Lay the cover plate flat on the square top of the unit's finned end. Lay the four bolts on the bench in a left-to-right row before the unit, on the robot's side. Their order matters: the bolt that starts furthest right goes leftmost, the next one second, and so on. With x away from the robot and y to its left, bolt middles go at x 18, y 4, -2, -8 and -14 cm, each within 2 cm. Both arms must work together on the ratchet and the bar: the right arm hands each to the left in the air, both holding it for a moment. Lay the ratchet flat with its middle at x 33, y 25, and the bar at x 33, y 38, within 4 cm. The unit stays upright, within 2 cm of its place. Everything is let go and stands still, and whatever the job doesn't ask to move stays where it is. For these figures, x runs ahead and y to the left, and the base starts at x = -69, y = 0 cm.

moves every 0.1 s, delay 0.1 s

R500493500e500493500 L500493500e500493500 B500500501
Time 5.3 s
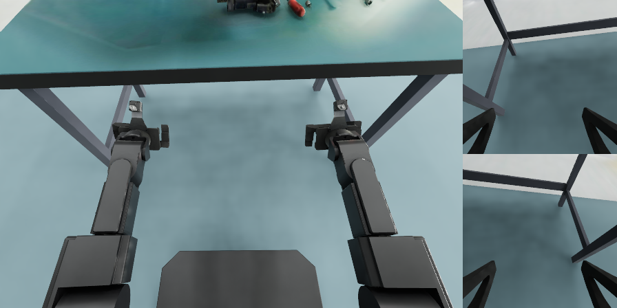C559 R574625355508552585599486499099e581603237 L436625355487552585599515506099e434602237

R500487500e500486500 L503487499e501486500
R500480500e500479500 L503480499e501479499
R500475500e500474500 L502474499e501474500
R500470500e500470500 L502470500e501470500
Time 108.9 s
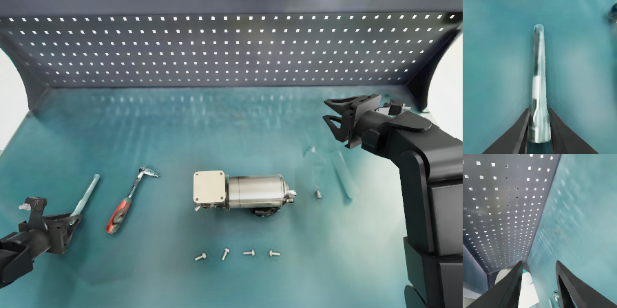C560 R555595334458542580519591463038e594602231 L392645286512570570598500483022e365539235

L499499500500500500528
L500499500500500500525
L499500500500500500506
hold
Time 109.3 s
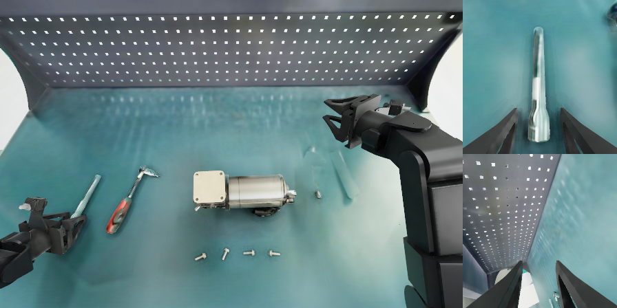C560 R555595334458542580519591463038e594602231 L393645286512570570598500482048e365538235

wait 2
L499494496
L499490492
L498479486
L499468484
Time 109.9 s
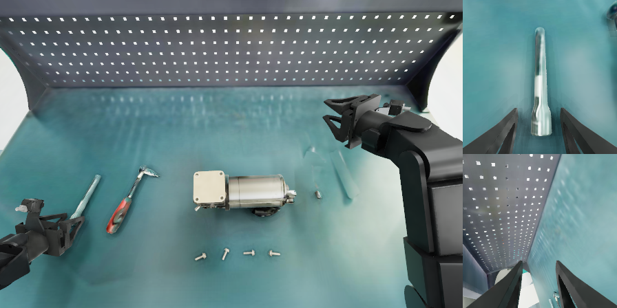C560 R555595334458542580519591463038e594602231 L391642284512570571598501482048e365534235

L501464486
L504466489
L507476493
L506484494
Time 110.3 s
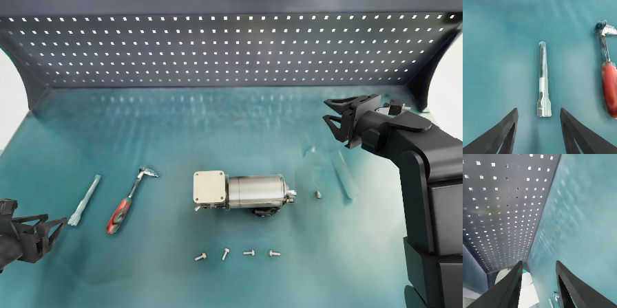C560 R555595334458542580519591463038e594602231 L390630281512569571598502482048e364524234

L505493495
L504497495
L503498496
L503499497
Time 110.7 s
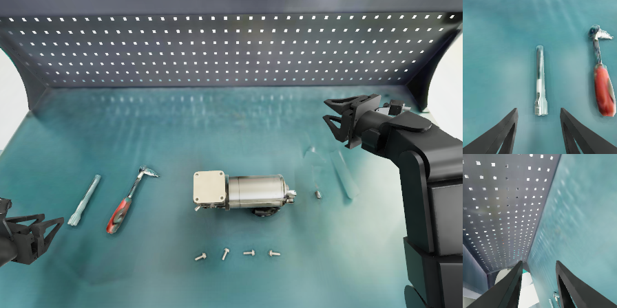C560 R555595334458542580519591463038e594602231 L391628281512569571598501482048e364521234

L503498497
L502498498
L500499498
hold
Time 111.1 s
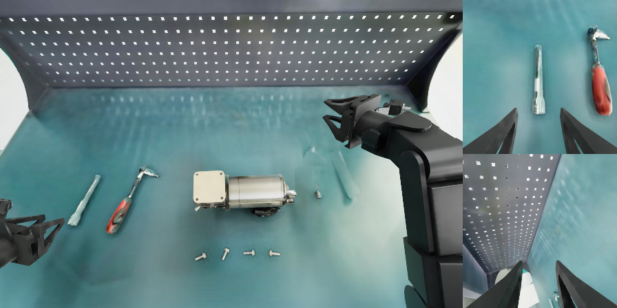C560 R555595334458542580519591463038e594602231 L391628280513570570598500482048e364521234

hold
hold
hold
hold
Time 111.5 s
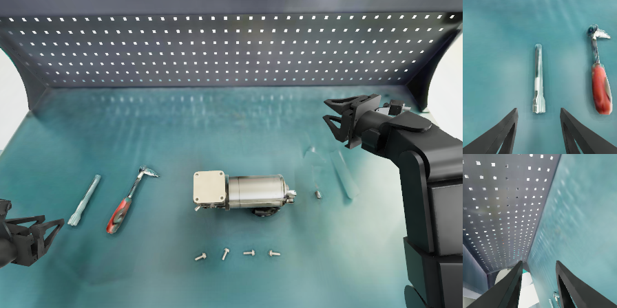C560 R555595334458542580519591463038e594602231 L391628280513570570598500482048e364521234

hold
hold
hold
hold
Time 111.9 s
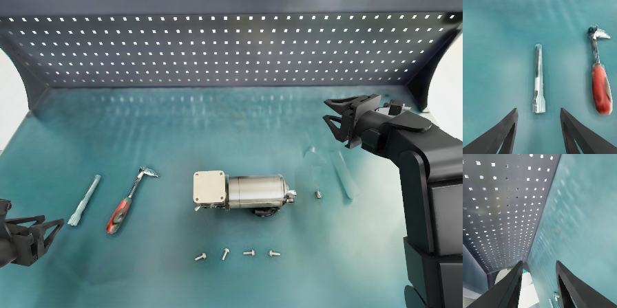C560 R555595334458542580519591463038e594602231 L391628280513570570598500482048e364521234

hold
hold
hold
hold
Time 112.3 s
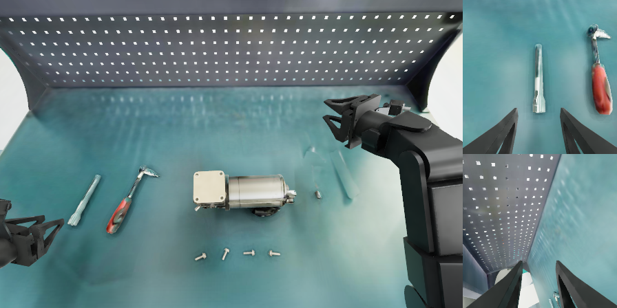C560 R555595334458542580519591463038e594602231 L391628280513570570598500482048e364521234

done
